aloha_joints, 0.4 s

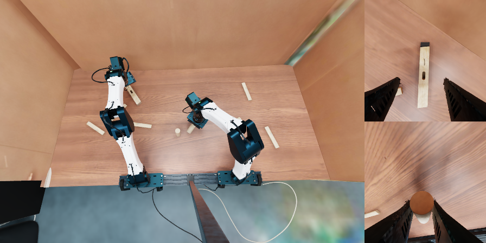R joints 32 112 79 -54 -6 70, 306 -39 73, -2 12 -99, -62 -78 -8, 29. L joints 10 141 130 -51 -11 -20, 576 383 120, 42 27 -87, 54 -84 -1, 76. Camera 28 25 917, 33 1 -94, -3 -100 -2
[0.177, 2.470, 2.272, -0.893, -0.188, -0.341, 0.88, 0.562, 1.946, 1.378, -0.950, -0.109, 1.221, 0.33]

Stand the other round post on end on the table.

[0.177, 2.470, 2.272, -0.893, -0.188, -0.341, 0.88, 0.744, 1.960, 1.510, -0.876, 0.281, 1.275, 0.00]
